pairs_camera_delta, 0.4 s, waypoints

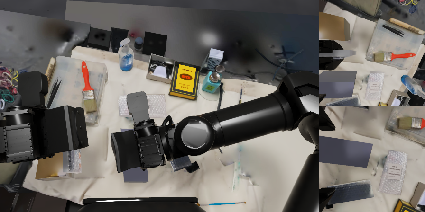R -55 124 694, -16 21 96, 96 -20 21, 105. L -238 76 623, 0 10 99, 99 -16 2, 13. Camera 846, 13 -34 -93

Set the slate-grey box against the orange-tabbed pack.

R: position x=+60 y=-85 z=+32 rotation rx=+6.1 ry=-8.6 rz=-19.8 grip=-1 | L: position x=+10 y=+5 z=+10 rotation rx=-0.5 ry=-0.3 rz=+0.8 grip=-13
